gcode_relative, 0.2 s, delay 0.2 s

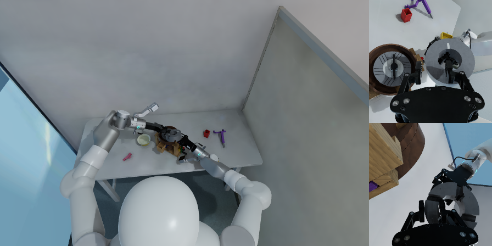R 588 -32 230, 46 79 42, -88 32 35, 25. L 594 23 278, 17 -82 -54, -81 -43 40, 37. Camera -57 -51 1142, 63 -3 -78, -3 -100 1

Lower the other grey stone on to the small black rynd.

T1 G91 G1 X0.0 Y0.0 Z0.0 A0.0 B0.0 C0.0 S0.0
T2 G91 G1 X2.1 Y-6.3 Z-4.4 A-0.5 B-0.2 C-0.4 S37.5
